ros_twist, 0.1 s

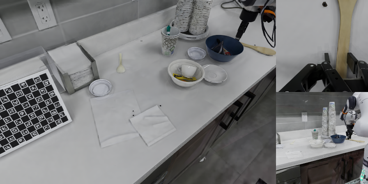R 629 -402 19, 0 0 -100, -31 95 0, 38. Camera 268 605 579, 52 -43 -74, -63 -78 1

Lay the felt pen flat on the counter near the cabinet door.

twist: {linear: {x: 0.006, y: 0.038, z: 0.161}, angular: {x: 0.00, y: -0.02, z: -0.48}}
gripper: {position: 0.038}
